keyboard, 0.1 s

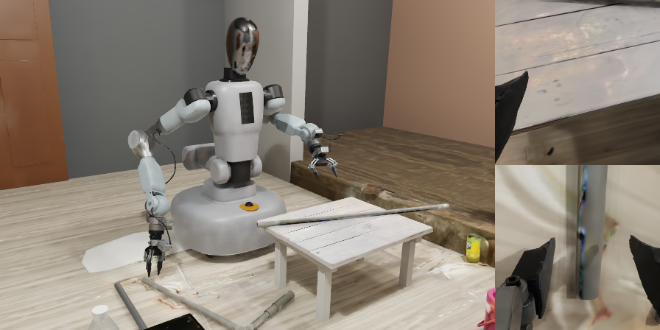R -408 956 1719, -4 93 -36, -60 -31 -74, 51. L 389 611 2028, 23 62 -76, -96 -1 -29, 92. Camera 1014, 0 26 97, 100 0 0

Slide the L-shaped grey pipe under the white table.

R> x1
